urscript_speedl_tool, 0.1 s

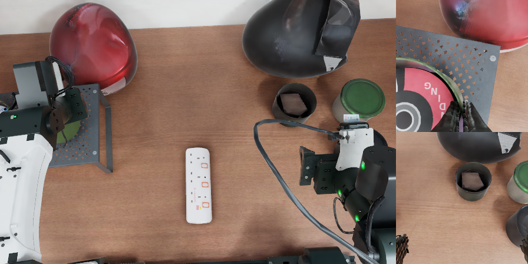R 247 617 195, -4 64 76, 100 0 5, 91. L -309 678 329, -18 82 55, 95 0 31, 6. Camera 909, -1 93 36, 100 1 0

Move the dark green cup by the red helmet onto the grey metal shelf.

speedl(in_tool([0.000, 0.000, 0.000, 0.00, 0.00, 0.00]), a=5) # right
rq_move(0) # right
speedl(in_tool([-0.015, 0.000, 0.024, 0.00, 0.00, 0.00]), a=5) # left
rq_move(255) # left
